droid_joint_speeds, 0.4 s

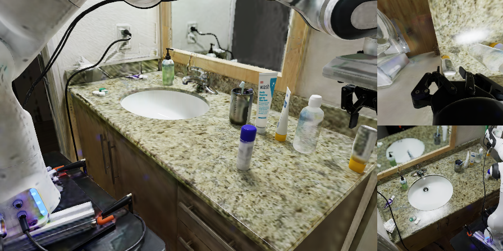R joints -33 48 -14 -64 16 119 -29, 599 -531 113, 18 -7 -98, 35 94 0, 64. Camera -89 -585 377, 67 60 -43, 68 -74 2

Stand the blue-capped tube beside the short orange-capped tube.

[0.28, -0.69, -0.13, -1.04, -0.15, 0.23, 0.30, 0.27]
